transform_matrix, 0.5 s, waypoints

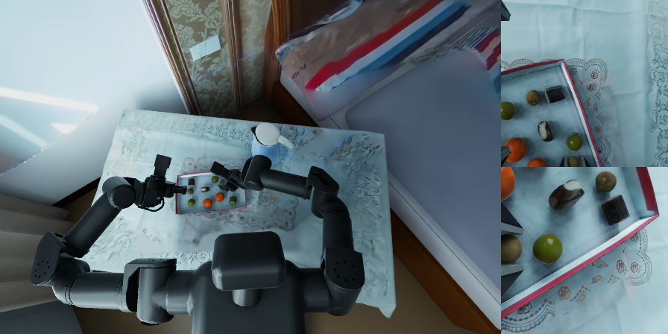R 423 118 29, 21 48 -85, 92 -39 0, 31. L 371 308 173, 38 -10 -92, -26 -97 0, 107. Camera 64 -15 1219, 34 0 -94, -2 -100 -1
right matrix: 0.337 0.919 0.205 0.423 0.782 -0.394 0.482 0.118 0.524 -0.002 -0.852 0.029; gripper: 0.031
left matrix: 0.887 -0.260 0.381 0.371 -0.239 -0.966 -0.103 0.308 0.395 0.001 -0.919 0.173; gripper: 0.107

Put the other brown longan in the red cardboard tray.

right matrix: 0.336 0.919 0.206 0.422 0.782 -0.394 0.482 0.116 0.525 -0.001 -0.851 0.025; gripper: 0.042
left matrix: 0.888 -0.261 0.380 0.371 -0.239 -0.965 -0.105 0.308 0.394 0.002 -0.919 0.173; gripper: 0.106
